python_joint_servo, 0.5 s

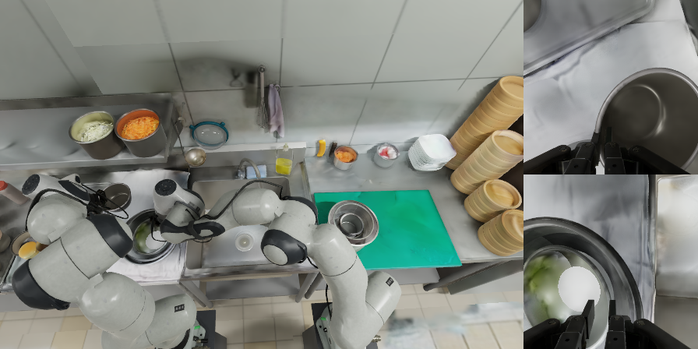R joints 40 47 25 -80 -15 137 66, 397 380 432, 3 25 -97, -1 -97 -25, 19. L joints 17 6 23 -127 -26 136 -5, 467 632 501, 26 -13 -96, 85 -44 29, 7. Camera -100 -7 1540, 56 -3 -83, -6 -100 -1
right.servo_j([0.695, 0.820, 0.433, -1.401, -0.260, 2.384, 1.145])
right.gripper.move(0.019)
left.servo_j([0.289, 0.111, 0.399, -2.214, -0.458, 2.370, -0.088])
left.gripper.move(0.007)

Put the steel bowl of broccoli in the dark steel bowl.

right.servo_j([0.320, 0.331, 0.578, -2.073, -0.013, 2.527, 0.864])
right.gripper.move(0.041)
left.servo_j([0.276, -0.256, 0.386, -2.604, -0.215, 2.332, 0.229])
left.gripper.move(0.000)
